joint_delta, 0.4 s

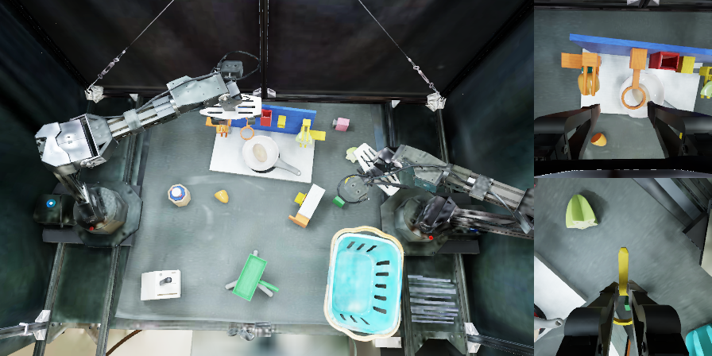R joints -35 -32 54 1 57 -75, 115 -298 111, 9 14 -99, -75 -64 -16, 7. L joints 27 15 -14 7 80 -64, 228 67 212, 18 -8 -98, -2 -100 8, 55. Camera -192 -20 1043, 30 0 -95, 3 -100 1

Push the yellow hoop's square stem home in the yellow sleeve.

R541561261501611318493 L485337824339337342501
